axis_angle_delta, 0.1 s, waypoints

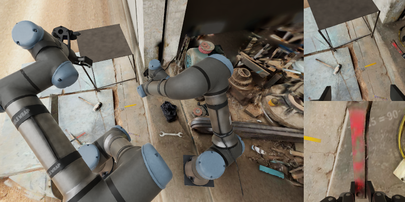R 569 0 31, 0 1 -100, 50 -87 -1, 22. L 373 340 515, 46 -1 -89, 0 -100 1, 87. Camera -121 -10 1073, 50 1 -87, 5 -100 2

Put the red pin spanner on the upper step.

right position: -0.1 0.1 -2.0; rotation: -0.22 0.28 -0.93 0.8; gripper: 0.0
